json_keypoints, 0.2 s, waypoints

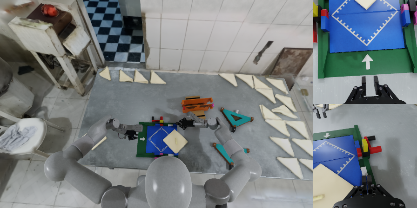R 489 -121 63, 19 89 -41, 98 -21 -1, 2. L 391 188 73, -2 -50 -87, -100 4 0, 16. Camera 14 45 1227, 49 -1 -87, -1 -100 0
{"right": {"points": [466.5, -227.9, 112.6, 478.4, -118.4, 63.6, 499.9, -123.0, 63.4]}, "left": {"points": [392.7, 247.9, 176.5, 373.0, 188.5, 72.6, 408.8, 187.1, 72.7]}}

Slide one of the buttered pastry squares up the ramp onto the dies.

{"right": {"points": [449.5, -227.0, 138.7, 436.4, -126.4, 67.1, 499.0, -137.4, 68.5]}, "left": {"points": [392.4, 248.4, 175.8, 372.8, 188.9, 71.9, 408.4, 187.6, 72.1]}}
